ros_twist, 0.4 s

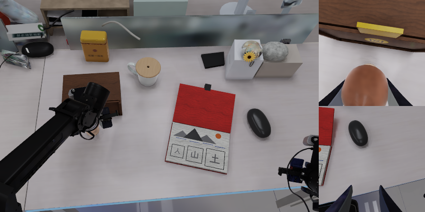R 233 -430 170, 63 -14 -77, -21 -98 0, 39. L 420 153 86, 40 9 -91, 22 -98 -1, 56. Camera 30 15 865, 49 -9 -86, -7 -100 7

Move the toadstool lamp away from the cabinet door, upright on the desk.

right_twist: {linear: {x: 0.000, y: 0.000, z: 0.000}, angular: {x: 0.00, y: 0.00, z: 0.00}}
right_gripper: {position: 0.040}
left_twist: {linear: {x: 0.002, y: 0.001, z: 0.002}, angular: {x: 0.00, y: 0.00, z: 0.00}}
left_gripper: {position: 0.015}
